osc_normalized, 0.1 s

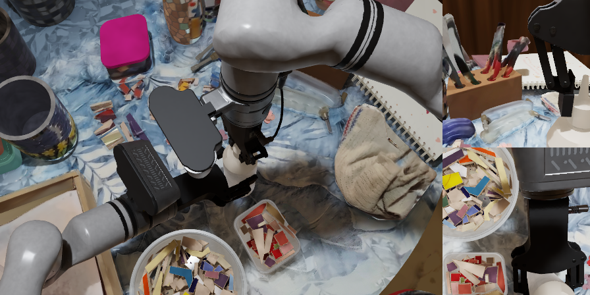R 351 -50 180, 0 0 -100, 99 16 1, 21. L 349 -48 100, 18 -89 -42, -98 -20 0, 52. Camera 147 58 797, 32 -13 -94, -36 -93 0

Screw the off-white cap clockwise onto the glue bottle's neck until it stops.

[0.003, 0.000, 0.000, 0.002, 0.000, -0.172, 1.00, 0.000, 0.000, 0.000, 0.000, 0.000, 0.000, -0.36]
